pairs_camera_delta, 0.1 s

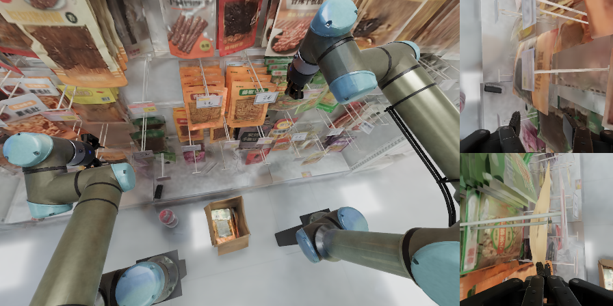R 213 -223 662, 2 14 99, 13 98 -14, 2. L -493 8 703, -17 4 99, -12 -99 2, 54. Camera 1314, 9 -49 -87

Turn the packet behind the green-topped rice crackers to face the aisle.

R: position x=+0 y=-1 z=+3 rotation rx=+0.0 ry=+0.1 rz=+0.0 grip=-2 | L: position x=+0 y=+0 z=+0 grip=+1
